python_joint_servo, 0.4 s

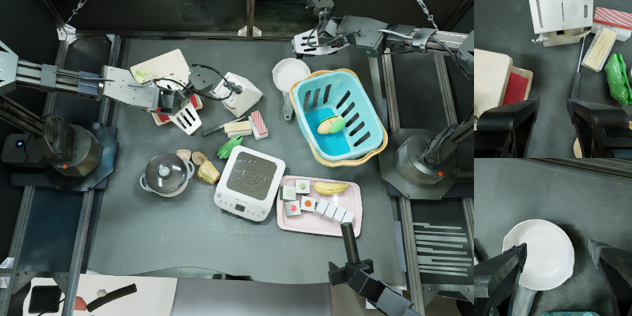R joints -40 2 27 -18 35 50, 299 -163 103, 42 24 -88, 26 -96 -14, 63. L joints 7 -8 40 24 41 -47, 101 148 92, 31 -27 -91, -77 -63 -8, 33. Camera -314 6 909, 34 2 -94, 3 -100 -1
right.servo_j([-0.699, 0.027, 0.474, -0.319, 0.605, 0.873])
right.gripper.move(0.063)
left.servo_j([0.131, -0.136, 0.698, 0.424, 0.720, -0.822])
left.gripper.move(0.033)

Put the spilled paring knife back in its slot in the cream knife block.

left.servo_j([0.084, -0.094, 0.837, 0.694, 0.456, -1.038])
left.gripper.move(0.032)
